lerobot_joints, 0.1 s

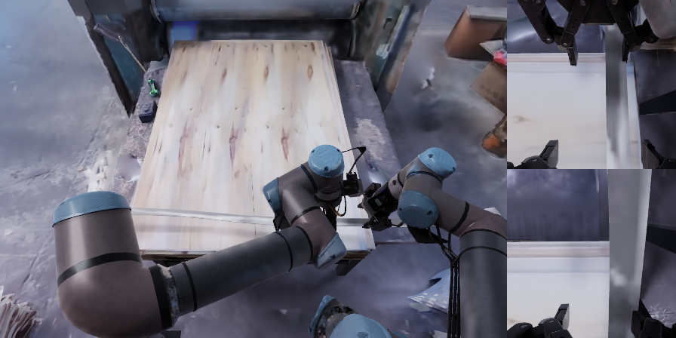R joints 58 -105 122 -98 -78 -120, 379 -340 196, 0 27 -96, -100 3 1, 65. L joints 25 -73 90 -120 -93 -154, 380 -221 224, 4 -22 -97, -100 1 -5, 87. Camera 8 6 1016, 56 1 -83, -1 -100 -1
{"right_j1.pos": 58.2, "right_j2.pos": -105.2, "right_j3.pos": 121.7, "right_j4.pos": -98.3, "right_j5.pos": -77.6, "right_j6.pos": -120.2, "right_grip.pos": 74, "left_j1.pos": 24.6, "left_j2.pos": -72.6, "left_j3.pos": 89.7, "left_j4.pos": -120.3, "left_j5.pos": -93.4, "left_j6.pos": -154.2, "left_grip.pos": 100}

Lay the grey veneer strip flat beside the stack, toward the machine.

{"right_j1.pos": 57.6, "right_j2.pos": -104.9, "right_j3.pos": 121.4, "right_j4.pos": -98.4, "right_j5.pos": -77.7, "right_j6.pos": -120.5, "right_grip.pos": 28, "left_j1.pos": 27.2, "left_j2.pos": -81.8, "left_j3.pos": 93.7, "left_j4.pos": -117.3, "left_j5.pos": -95.1, "left_j6.pos": -151.9, "left_grip.pos": 100}
